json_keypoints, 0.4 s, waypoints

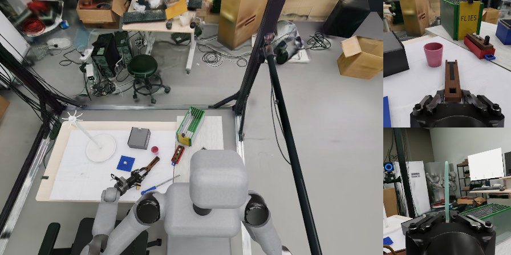R 308 -6 227, 74 67 0, 67 -73 -14, 6. L 291 344 18, 68 -54 -49, -62 -78 0, 30. Camera -105 30 1365, 47 1 -88, 1 -100 -1
{"right": {"points": [219.5, -86.5, 226.6, 299.5, 3.9, 228.4, 316.9, -15.2, 224.7]}, "left": {"points": [209.2, 409.5, 76.7, 275.3, 324.6, 18.0, 306.5, 363.6, 17.9]}}

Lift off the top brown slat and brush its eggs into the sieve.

{"right": {"points": [219.4, -86.6, 226.5, 301.5, 1.6, 227.9, 314.8, -13.1, 225.0]}, "left": {"points": [208.0, 410.1, 72.5, 269.3, 318.5, 14.1, 311.2, 372.0, 13.7]}}
